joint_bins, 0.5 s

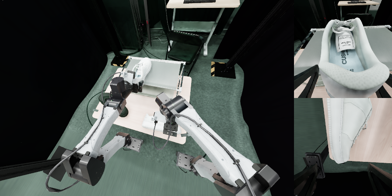R joints 48 91 83 -86 -1 -44, 171 -38 168, -6 -5 -100, 100 3 -6, 97. L joints 5 65 47 -5 7 4, 382 240 246, 92 -5 -39, -6 -100 -1, 97. Camera 59 3 717, 40 23 -89, 27 -95 -13

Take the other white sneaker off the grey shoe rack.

128 127 128 128 127 127 255 128 128 127 129 128 128 244
